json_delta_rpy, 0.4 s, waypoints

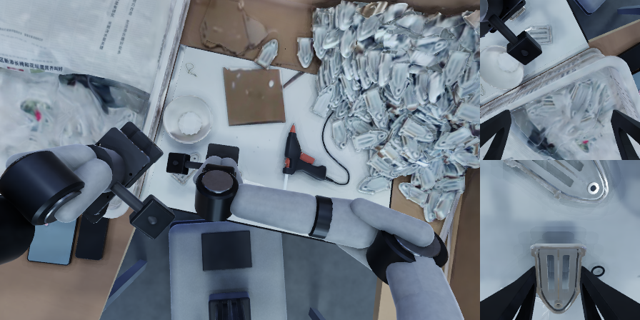R 367 7 36, 0 0 -100, 98 -19 0, 37. L 360 157 263, 2 -2 -100, -69 73 -3, 89. Camera 322 9 769, 10 -6 -99, -6 -100 6

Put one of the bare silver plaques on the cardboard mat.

{"right": {"position": {"x": 124.8, "y": -36.2, "z": 20.1}, "rotation": {"roll": -0.4, "pitch": -0.1, "yaw": -16.1}, "grip": 0.30}, "left": {"position": {"x": -2.0, "y": 0.0, "z": -1.0}}}
